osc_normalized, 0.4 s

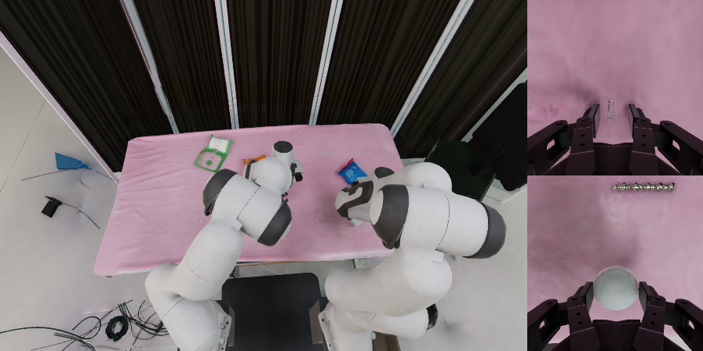R 362 -358 72, 0 0 -100, -1 -100 0, 51. L 522 -49 21, 0 -1 -100, -98 -22 0, 33. Camera -115 37 1153, 54 -1 -84, -3 -100 -1

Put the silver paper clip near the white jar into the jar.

[0.000, 0.000, 0.000, 0.000, 0.000, 0.000, 0.74, 0.000, 0.001, -0.001, 0.000, 0.000, 0.000, 0.22]
